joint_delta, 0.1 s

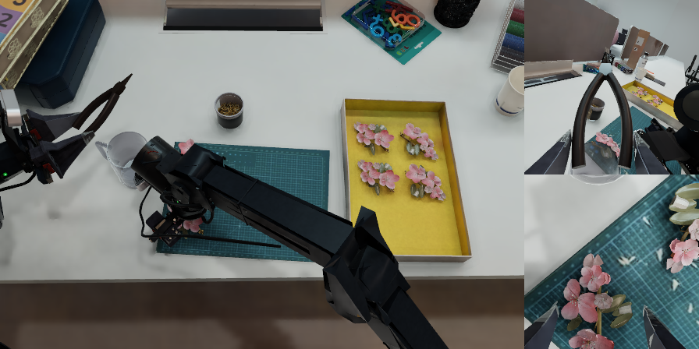R joints 55 136 119 -59 4 7, 311 112 32, 17 16 -97, 73 -68 1, 69. L joints 20 99 45 56 80 -17, 394 264 189, 51 -86 0, -82 -49 31, 49. Camera -3 -5 851, 43 -2 -90, -1 -100 2

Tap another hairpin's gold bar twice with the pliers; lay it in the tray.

R501498486517500497499 L500500500500500500481
